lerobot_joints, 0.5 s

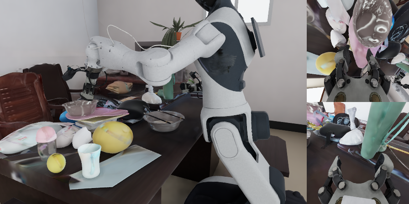R joints -116 3 54 -104 -27 10 -60, 328 -362 141, 89 45 -12, 46 -88 13, 106. L joints 41 -29 -60 -87 6 36 -72, 513 407 236, 41 -15 -90, 38 -87 32, 46. Camera -256 1226 493, 44 -86 -26, -89 -46 0
{"right_j1.pos": -115.7, "right_j2.pos": 3.2, "right_j3.pos": 53.8, "right_j4.pos": -104.0, "right_j5.pos": -26.9, "right_j6.pos": 10.1, "right_j7.pos": -60.1, "right_grip.pos": 88, "left_j1.pos": 41.0, "left_j2.pos": -29.0, "left_j3.pos": -60.3, "left_j4.pos": -87.0, "left_j5.pos": 6.3, "left_j6.pos": 36.3, "left_j7.pos": -71.8, "left_grip.pos": 38}

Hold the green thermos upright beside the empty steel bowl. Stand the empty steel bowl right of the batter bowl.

{"right_j1.pos": -115.8, "right_j2.pos": 1.2, "right_j3.pos": 53.5, "right_j4.pos": -102.7, "right_j5.pos": -19.8, "right_j6.pos": 8.3, "right_j7.pos": -63.2, "right_grip.pos": 95, "left_j1.pos": 35.6, "left_j2.pos": -32.0, "left_j3.pos": -56.7, "left_j4.pos": -79.1, "left_j5.pos": 6.5, "left_j6.pos": 35.7, "left_j7.pos": -70.7, "left_grip.pos": 39}
